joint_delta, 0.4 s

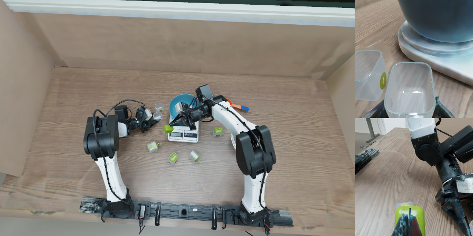R joints 26 121 92 -43 -72 -70, 335 75 183, -32 90 -30, 95 32 -3, 3. L joints 10 128 54 28 62 43, 436 175 33, 48 -81 -33, -87 -50 -3, 33. Camera -18 32 928, 46 3 -89, 5 -100 0

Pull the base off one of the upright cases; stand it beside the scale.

R497524523491476482497 L500530485542510471528
